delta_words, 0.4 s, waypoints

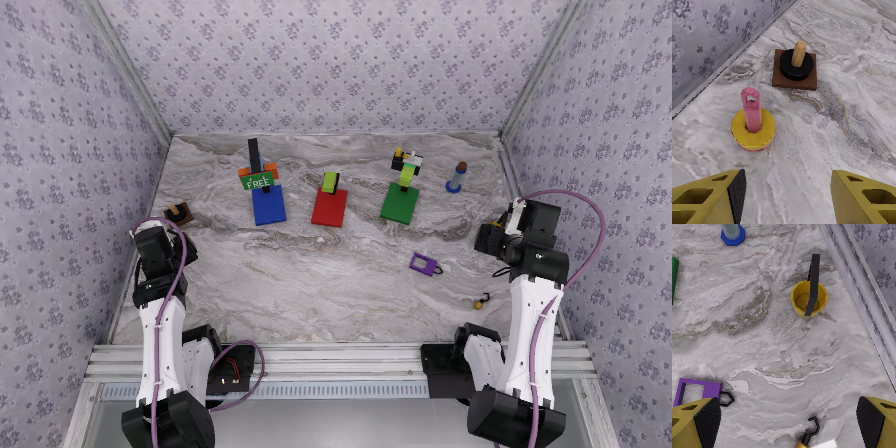R 374 748 389, 19 79 58, 95 0 -32, 71. L -410 811 413, -35 62 70, 84 -12 53, 44. Camera 957, -1 86 50, 100 1 0

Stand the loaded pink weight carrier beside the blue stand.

R right 0 open 1 L left 40 down 48 near 5 tipnear 1 cw 6 tipleft 3 close 1
